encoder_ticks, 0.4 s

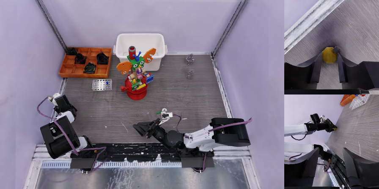R joints 85 75 9 69 39 53, 103 21 171, 67 74 5, 44 -35 -83, 58. L joints 28 75 22 7 -15 -15, 242 472 21, 48 54 -69, 76 -65 1, 35. Camera -171 7 968, 49 -1 -87, -1 -100 0
3019,2898,2149,2833,2490,2653,58,2367,2907,2302,2131,1880,1879,35

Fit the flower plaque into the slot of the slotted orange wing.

3019,2898,2149,2833,2490,2653,58,2366,2826,2361,1991,1880,1878,20
